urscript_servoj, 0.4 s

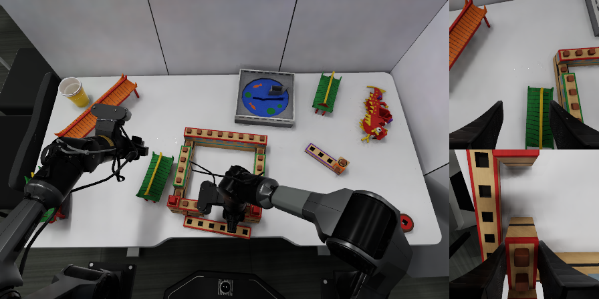R joints 59 112 -67 -1 51 -25, 189 -14 60, -1 0 -100, 99 -12 -1, 31. L joints -11 73 -49 0 37 1, 321 248 202, 52 -9 -85, -18 -98 0, 51. Camera 2 -5 852, 42 2 -91, 1 -100 -2
servoj([1.0280, 1.9521, -1.1743, -0.0175, 0.8978, -0.4401]) # right
rq_move(175) # right
servoj([-0.1930, 1.2785, -0.8614, -0.0054, 0.6398, 0.0107]) # left
rq_move(125) # left

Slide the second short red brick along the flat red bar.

servoj([0.9568, 1.9221, -1.1277, -0.0344, 0.8810, -0.5185]) # right
rq_move(192) # right
rq_move(123) # left
